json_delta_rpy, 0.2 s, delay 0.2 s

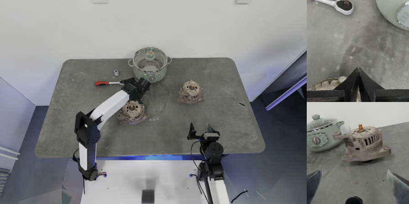R 233 -275 155, 98 13 -17, 8 -97 -25, 88. L 429 83 155, 56 16 -81, 36 -93 7, 0. Camera -107 -16 979, 50 -1 -86, 0 -100 1

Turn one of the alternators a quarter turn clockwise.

{"left": {"position": {"x": -4.8, "y": -23.7, "z": -5.2}, "rotation": {"roll": 1.5, "pitch": -2.1, "yaw": 4.1}}}
